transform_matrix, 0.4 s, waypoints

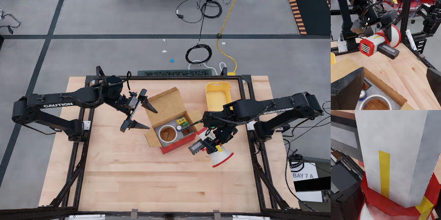R -102 -194 196, -40 22 -89, 56 -70 -43, 67. L -16 67 311, -38 -87 -32, -92 39 4, 69. Camera -299 -2 1032, 41 2 -91, 0 -100 -2
right matrix: 0.721 0.563 -0.404 -0.102 0.675 -0.703 0.223 -0.194 -0.159 -0.434 -0.887 0.196; gripper: 0.067
left matrix: -0.093 -0.919 -0.383 -0.016 -0.304 0.393 -0.868 0.067 0.948 0.036 -0.315 0.311; gripper: 0.069

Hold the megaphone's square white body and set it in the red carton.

right matrix: 0.634 0.686 -0.357 -0.096 0.773 -0.566 0.287 -0.160 -0.005 -0.458 -0.889 0.229; gripper: 0.026
left matrix: -0.099 -0.863 -0.496 -0.019 -0.188 0.505 -0.842 0.041 0.977 0.010 -0.212 0.320; gripper: 0.074
